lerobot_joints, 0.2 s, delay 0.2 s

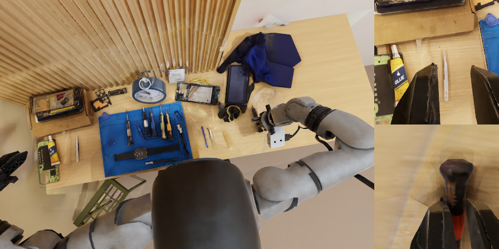R joints -67 -88 93 -10 -60 -43 19, 173 -262 17, 1 1 -100, -8 100 1, 12. L joints 51 87 72 34 -40 40 -77, 175 447 204, 65 -19 -74, -12 -98 14, 20. Camera 105 17 704, 16 -3 -99, -16 -99 0
{"right_j1.pos": -66.6, "right_j2.pos": -88.4, "right_j3.pos": 93.3, "right_j4.pos": -10.2, "right_j5.pos": -60.4, "right_j6.pos": -43.0, "right_j7.pos": 19.2, "right_grip.pos": 15, "left_j1.pos": 51.1, "left_j2.pos": 87.4, "left_j3.pos": 72.0, "left_j4.pos": 33.8, "left_j5.pos": -40.0, "left_j6.pos": 39.9, "left_j7.pos": -77.5, "left_grip.pos": 25}

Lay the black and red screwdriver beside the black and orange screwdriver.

{"right_j1.pos": -71.2, "right_j2.pos": -92.7, "right_j3.pos": 92.9, "right_j4.pos": -12.8, "right_j5.pos": -57.9, "right_j6.pos": -48.9, "right_j7.pos": 20.6, "right_grip.pos": 0, "left_j1.pos": 51.1, "left_j2.pos": 87.4, "left_j3.pos": 72.0, "left_j4.pos": 33.8, "left_j5.pos": -40.0, "left_j6.pos": 39.9, "left_j7.pos": -77.5, "left_grip.pos": 25}
